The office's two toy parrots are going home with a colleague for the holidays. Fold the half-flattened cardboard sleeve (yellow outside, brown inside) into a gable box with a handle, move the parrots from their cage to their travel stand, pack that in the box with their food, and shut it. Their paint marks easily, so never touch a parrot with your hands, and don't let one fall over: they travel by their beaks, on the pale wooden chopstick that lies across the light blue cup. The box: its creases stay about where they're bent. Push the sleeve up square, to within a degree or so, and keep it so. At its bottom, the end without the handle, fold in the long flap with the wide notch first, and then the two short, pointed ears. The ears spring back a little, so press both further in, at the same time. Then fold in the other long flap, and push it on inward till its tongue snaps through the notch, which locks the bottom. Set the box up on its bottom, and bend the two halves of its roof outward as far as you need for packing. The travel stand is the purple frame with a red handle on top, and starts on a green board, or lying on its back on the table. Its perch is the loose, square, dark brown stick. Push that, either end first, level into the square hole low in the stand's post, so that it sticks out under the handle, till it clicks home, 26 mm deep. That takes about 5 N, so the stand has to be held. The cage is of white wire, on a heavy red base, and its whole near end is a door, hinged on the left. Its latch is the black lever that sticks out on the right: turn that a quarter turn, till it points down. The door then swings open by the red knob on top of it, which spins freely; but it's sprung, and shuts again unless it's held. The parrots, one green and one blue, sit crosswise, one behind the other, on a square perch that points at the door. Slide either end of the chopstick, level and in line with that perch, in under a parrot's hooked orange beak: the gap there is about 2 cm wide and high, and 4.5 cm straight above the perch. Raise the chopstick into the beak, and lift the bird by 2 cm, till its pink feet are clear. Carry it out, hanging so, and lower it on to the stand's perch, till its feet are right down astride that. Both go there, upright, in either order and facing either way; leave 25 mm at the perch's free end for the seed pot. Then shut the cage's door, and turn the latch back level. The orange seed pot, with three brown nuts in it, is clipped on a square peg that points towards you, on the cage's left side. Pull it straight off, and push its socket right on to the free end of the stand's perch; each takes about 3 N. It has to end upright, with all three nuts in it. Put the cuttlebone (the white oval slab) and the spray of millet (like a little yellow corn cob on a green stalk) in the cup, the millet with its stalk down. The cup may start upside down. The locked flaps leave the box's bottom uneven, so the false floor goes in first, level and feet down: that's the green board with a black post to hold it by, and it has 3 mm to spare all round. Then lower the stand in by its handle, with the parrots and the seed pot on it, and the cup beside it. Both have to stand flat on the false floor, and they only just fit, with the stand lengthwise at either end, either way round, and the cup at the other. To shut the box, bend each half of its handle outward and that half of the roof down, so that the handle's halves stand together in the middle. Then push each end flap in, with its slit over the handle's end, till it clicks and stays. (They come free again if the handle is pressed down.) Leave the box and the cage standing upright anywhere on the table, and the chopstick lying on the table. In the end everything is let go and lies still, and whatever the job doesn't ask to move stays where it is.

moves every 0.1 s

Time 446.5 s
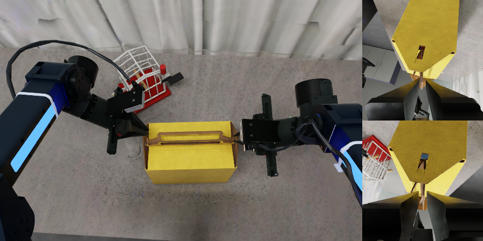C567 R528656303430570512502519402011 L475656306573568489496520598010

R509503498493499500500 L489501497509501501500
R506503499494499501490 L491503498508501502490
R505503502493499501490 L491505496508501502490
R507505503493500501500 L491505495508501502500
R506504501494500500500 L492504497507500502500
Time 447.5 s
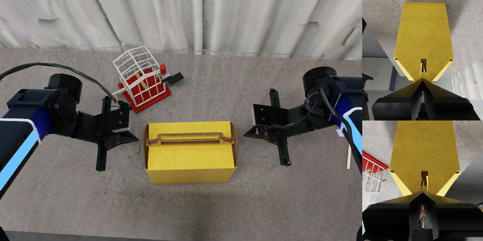C567 R534659306430571499503502400000 L469660303572569500498502600000

R501501498 L498500500
L498500500
L498500499
L498500499
L498500499
L498501499
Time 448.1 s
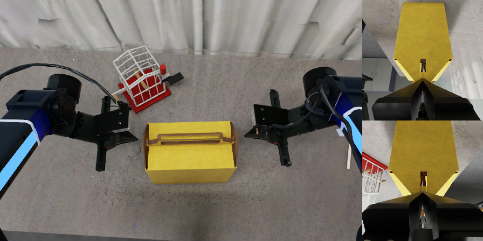C567 R534660305430571498503501400000 L469660303572569501498501600000

L498501499
hold
hold
hold
hold
hold
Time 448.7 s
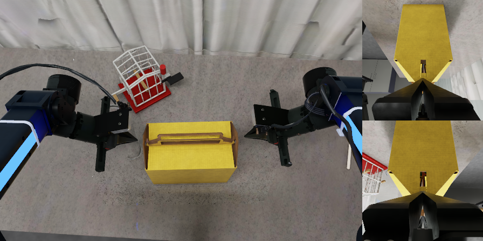C567 R534660305430571498503500400000 L469660303571570501498501600000

hold
R490501500 L510501501501501500500
R480502499 L519502502
R477502499 L522502502
R481500501 L518501502
R484501501 L516501501
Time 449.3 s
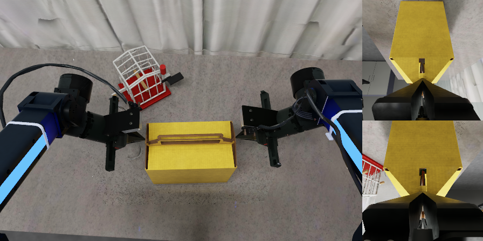C567 R529661305431573498502500400000 L473661304570572502497500600000

R481502500 L520502500500501497500
R476502499500499504500 L524502499500502495500
R472502497500498506500 L528502498500504494500
R472499496500497507500 L529499497500505492500
R472498496500496508500 L528498496500506492500
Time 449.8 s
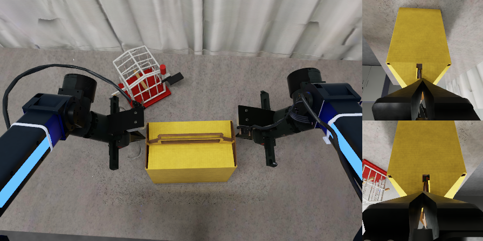C567 R530663307436577502497501400000 L473663305565576506492500600000

R471496494500495509500 L529496495500506490500
R471496494500495509500 L529496494500506490500
R479493494500495509500 L521493494500507490500
R487491494499494510500 L513490494500507490500
R494488494499495510500 L507488493500506490500
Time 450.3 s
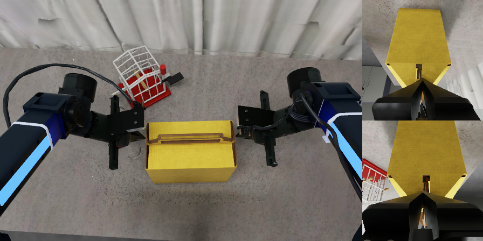C567 R530663306435576501500501400000 L473663305566575505494499600000

R501486494499496509500 L499486493499505490500
R517479496500498506514 L483479495500503493514
R532475499500499503509 L467475497500502496509
R538469498499500502530 L461469497500501498530
R535466496499499502524 L465465495500502498524
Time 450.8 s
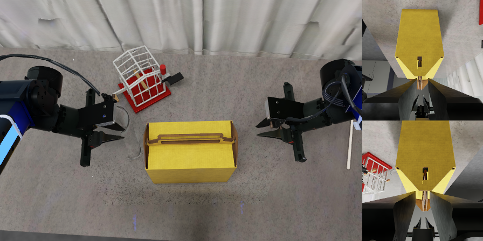C567 R540654307431572500501501400019 L462654305570571504496499600018

R519478495499498501515 L482477494499502498515
R505492495 L497491494499502498500
R497500497 L503498497
R498500499 L503499499
L502498499
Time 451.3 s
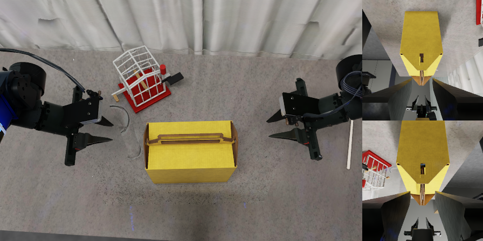C567 R545648306430572499503501400034 L457648304570571503497499600033

L502499499
L502499499
L502498499
L502498499
L502499499
L503498500
L503498500
L502498499
L502499499
L502499499
L502498500
L502498500
L502498500
L502499499
L502499499
L502499499
L502498500
L502498500
L502499500
L502499500
L502499500
L516501500499501503488
L531503500499501507488
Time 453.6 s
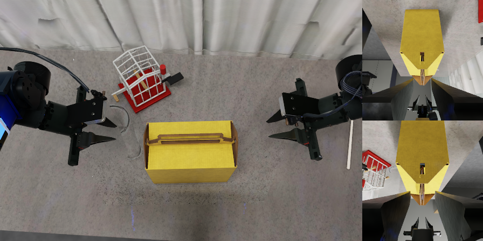C567 R545648306430572498503501400034 L461649303569572501499499600026

L539504500499500511492
L523503501500498508500
L522505502500497509500
L527506502499497511500
L536506502500499512500
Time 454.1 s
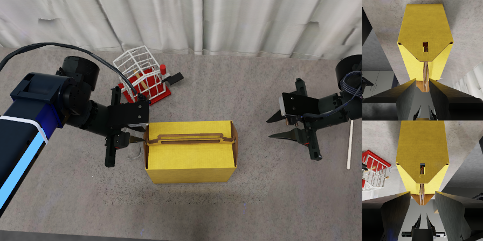C567 R545648306430572498503501400034 L477650302558581500500500600021

L523503503500498508500
L521510506500497509500
L526514508500498512500
L529515507500499512500
L521518505500498508500
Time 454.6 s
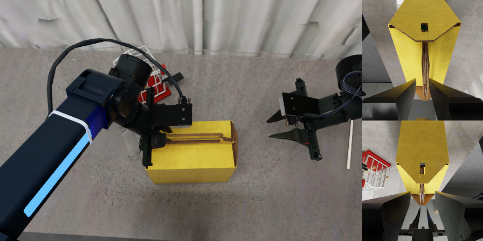C567 R545648306430572498503501400034 L489654303546589499501501600021

L513520505500498504500
L508517505501498502500
L505516504
L505514503
L504513503
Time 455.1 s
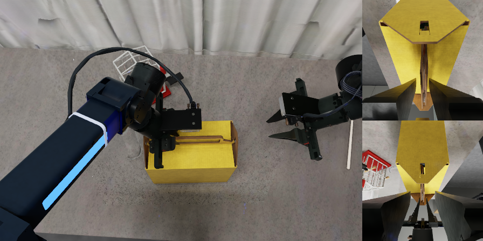C567 R545648306430572498503501400034 L493662304544590500499501600021

L502509504
L501509503
L500510503
L500510503
L500510503
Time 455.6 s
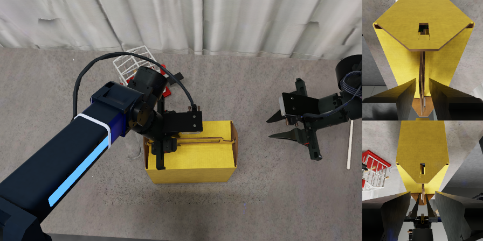C567 R545648306430572498503501400034 L494665304544590500498501600021

L500509502
L500506502
L500503503
L500502503
L500502503
L500502503
L500502503
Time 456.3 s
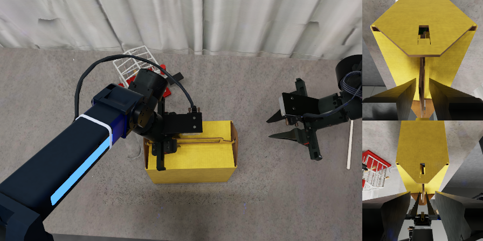C567 R545648306430572498503501400034 L494666304544590500498501600021

L500502503
L500501502
hold
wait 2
L500503500
L500506500
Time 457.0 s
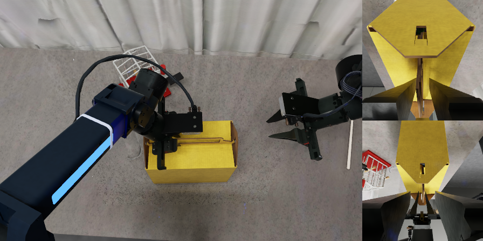C567 R545648306430572498503501400034 L494667305543590501498500600021

L500508500
L499509499
L499509499
L499508500
L500506500
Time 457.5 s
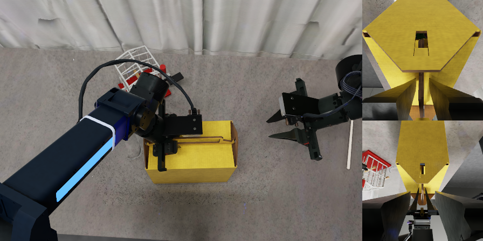C567 R545648306430572498503501400034 L494670305543590501498500600021

L499504500
L499502500
L499502499
L499502499
L499502499
L499502499
L499502499
L499502499
L499502499
L499502499
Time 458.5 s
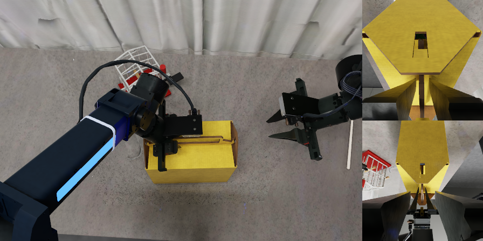C567 R545648306430572498503501400034 L494671305543590501498500600021

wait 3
L499502499
L499503499
L499502499
hold
L499497499
L499493499
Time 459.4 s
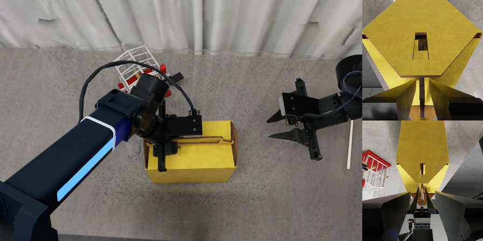C567 R545648306430571498503501400034 L494671304543590501498500600021

L499489500
L501486502
L501489502
L501493501
L501494501
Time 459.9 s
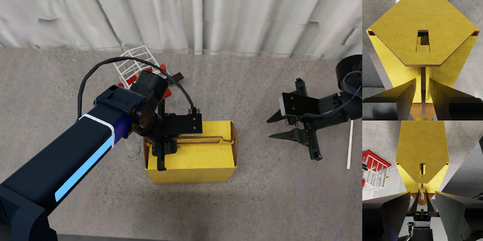C567 R545648306430571498503501400034 L494669304543590500498501600021

L501494501
L501494501
L501494501
L501495502
L501495502
L501496501
L501496501
L501497501
L501497501
L501497501
L501497501
L501497501
L501497501
L501497501
L501498501
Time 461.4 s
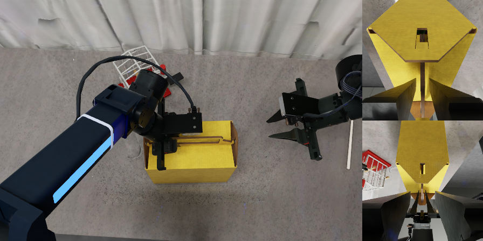C567 R545648306430571498503501400034 L494668304543590500498501600021

hold
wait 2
L500489500
L499478500
L499483499500500500479
L499494498499500500479
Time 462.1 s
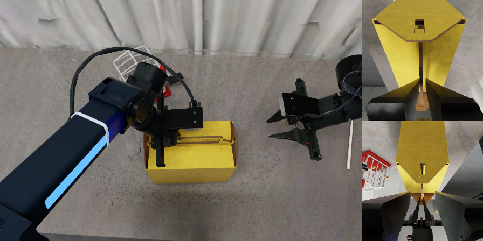C567 R545648306430571498503501400034 L494661305544590501498499600007

L499502498499500501491
L499502499499500500495
L499502500
L499502500
L499502500
hold
L499501500
L500499500
L500498500
L500497500
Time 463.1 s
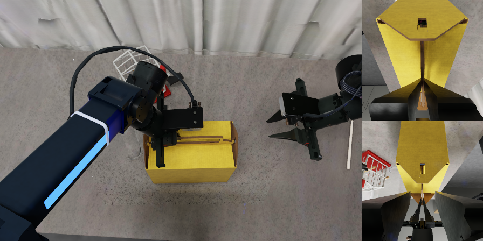C567 R545648306430571498503501400034 L494661304544590501498500600005

hold
hold
hold
hold
L500500500500500500514
L500500500500500500514
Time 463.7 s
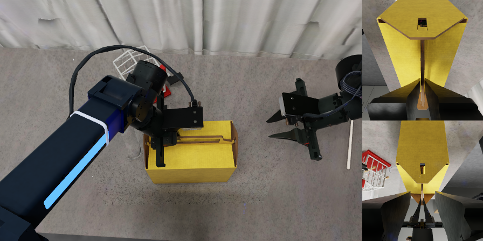C567 R545648306430571498503501400034 L494660304544590500498501600012

L500500500500500500511
hold
hold
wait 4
L495488500
L490476500
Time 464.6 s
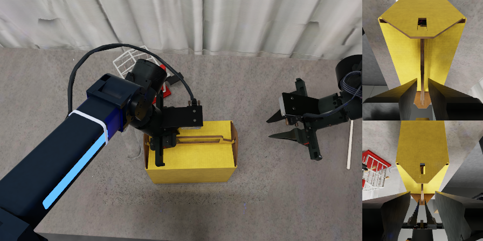C567 R545648306430571498503501400034 L493658304543590500498501600018

R491510500500500501483 L478476501500500494488
R482520500500500501483 L468482502500500489488
R483518501500501500490 L474491502500501490495
R483516503501501500482 L476496500501502488496
R483517504502501500483 L475498499501503486500
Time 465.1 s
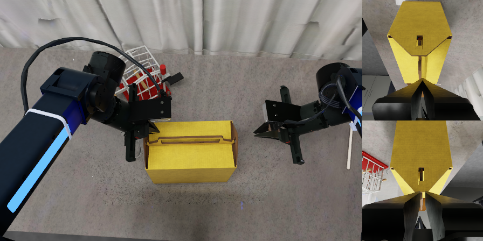C567 R538656305430571497503500400003 L480653306555583501497501600000

R483518503501501500494 L473498501501502486500
R491510503 L481503499502502489500
R498503503 L490508494501502491500
L494509494501502493500
L494506497502501494500
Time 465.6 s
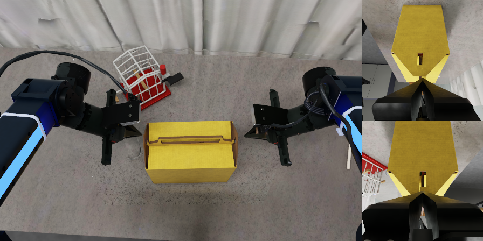C567 R534660305430571498503500400000 L472656305565576501497502600000

L496504498502501495500
L497503498502501496500
L497502497501501496500
L496502497501501496500
L497503497501501496500
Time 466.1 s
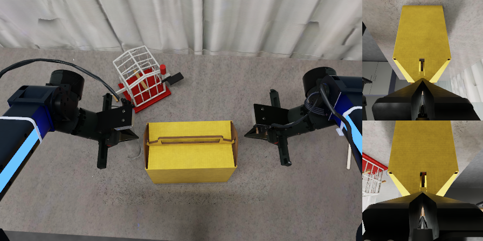C567 R534660306430571498503500400000 L469659304569572501498501600000

L498503498501501496500
hold
hold
hold
hold
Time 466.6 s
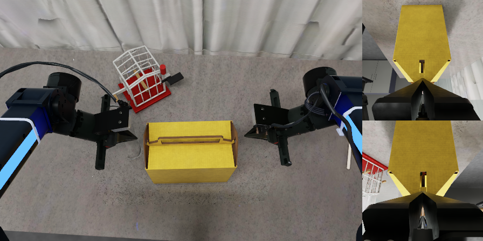C567 R534660306430571499503500400000 L469660304571570501498500600000

hold
hold
hold
R490501499 L510501500
R482502499 L518502500
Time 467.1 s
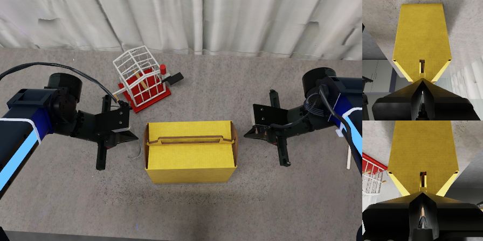C567 R533660305430571499502500400000 L470660304572570501499500600000

R483501500 L516502501
R486501501 L512501501
R488501501 L511500501
R490501501 L508500501
R491502501 L508500501
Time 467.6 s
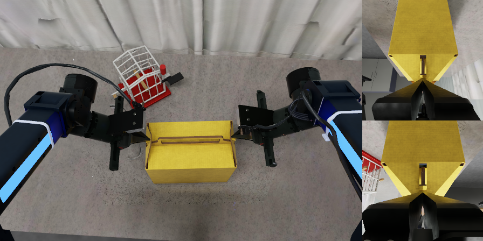C567 R526661305430571499502500400000 L476661304572569501499500600000

R492503500 L507502502
R492503500 L507502502
R492503500 L506503502
R492503500 L506504501
R492504500 L506504501
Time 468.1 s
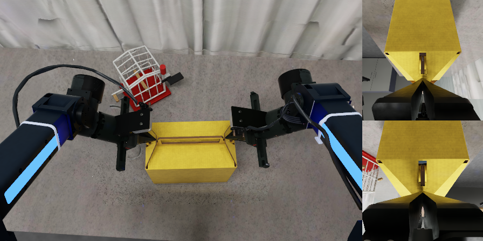C567 R523662305429571498502500400000 L480662304573569501499500600000

R494503501 L505504502
R497502501 L502503502
R498502501 L501502501
R499502501 L501502501
R499501501 L501502501
L501502501
R499502501 L501502501
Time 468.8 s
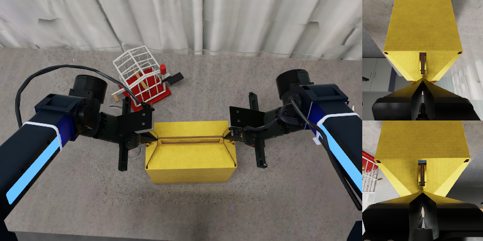C567 R522662305429571499502500400000 L480662304572569501498500600000

R499502501 L501502501
R499502501 L501502501
L501502502
L501502501
L501502501
L501502501
L501502501
R503499500 L497500501
R507497500 L493499501
R511496500 L489497501
R513495500 L488495500
R517495499 L485495500
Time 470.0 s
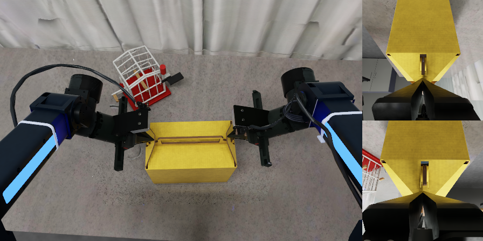C567 R525661306430571499502501400000 L478661304572570501498501600000

R519495498 L482494500
R527490498499500500514 L475487499500500501514
R531485498499500500509 L470483499500500500509
R530484497499500500506 L472482498500500500506
R531476495499499500540 L470474496500501500540
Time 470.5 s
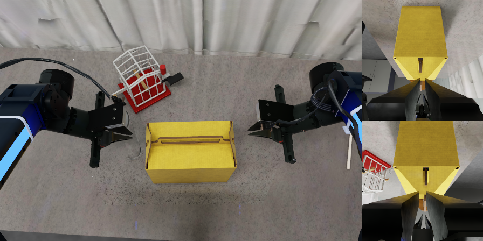C567 R536656307430571500502502400009 L466657305571570502497500600009

R536467495498499500540 L466465496500501500540
R526475495498499500528 L478474495500501499529
R510491493497499500509 L492489494499501499509
R500499493 L501497496
R501499496 L501497498
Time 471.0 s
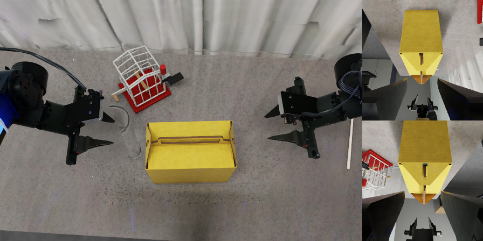C567 R544648307430571499503502400050 L458649304571570502497500600050

R502499496 L500498499
R502499496 L500498499
R502499496 L500498499
R502499497 L500498499
R502498497 L500498499
R502498497 L500498499
R502498497
R502498497
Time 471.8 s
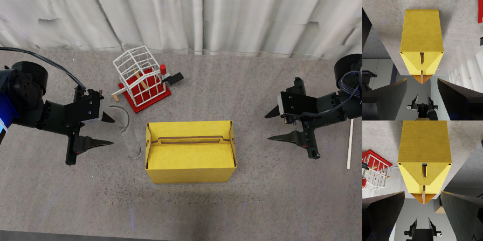C567 R544648307430571499503502400050 L458648304571570502498500600050

R502498497
R502499498
R502500498
hold
hold
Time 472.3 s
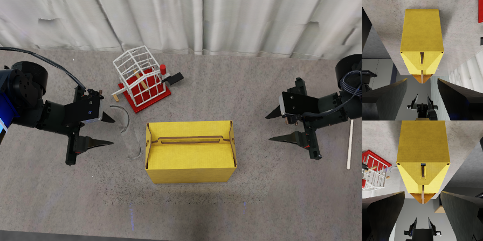C567 R544648306430571499503501400050 L458648304571570502498500600050

hold
hold
hold
hold
hold
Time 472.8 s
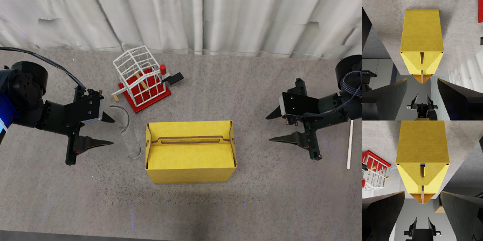C567 R545648306430571498503500400050 L458648304571570502498500600050

hold
hold
hold
hold
hold
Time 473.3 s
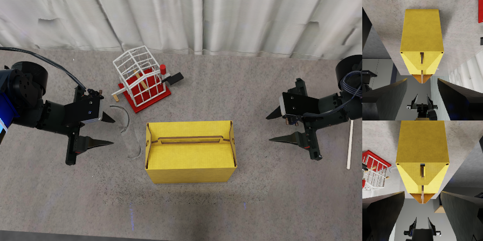C567 R545648306430571498503500400050 L458648304571570502498500600050

done
